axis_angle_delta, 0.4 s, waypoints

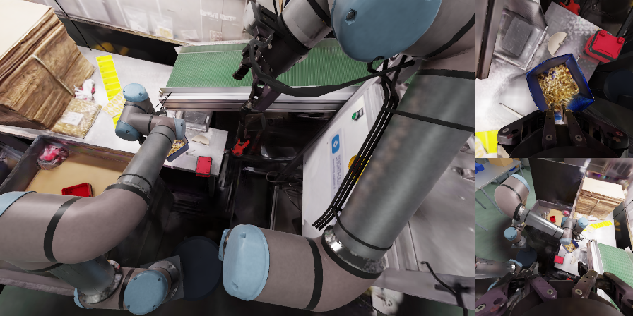R 381 -119 639, 9 43 -90, 99 -9 6, 88. L 619 167 120, -1 0 -100, -100 -7 1, 17. Camera 80 2 980, 38 -21 -90, -24 -96 12

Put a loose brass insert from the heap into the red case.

right position: 0.1 0.0 0.0; rotation: -0.92 0.40 0.05 0.2
left position: -0.4 -0.1 -8.0; rotation: 0.20 -0.96 0.19 0.3; gripper: 1.7
